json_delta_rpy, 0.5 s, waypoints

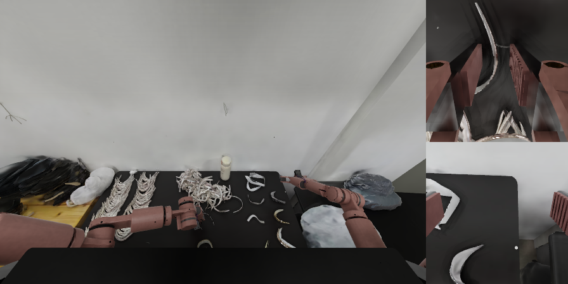R 573 -446 159, 73 2 -68, 3 -100 1, 81. L 366 83 18, 13 -6 -99, -30 95 -10, 24. Base. Camera 56 0 884, 75 0 -66, 0 -100 0

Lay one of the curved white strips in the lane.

{"left": {"position": {"x": 2.0, "y": -0.7, "z": 0.6}, "rotation": {"roll": -0.1, "pitch": -0.2, "yaw": 0.0}, "grip": 0.00}}
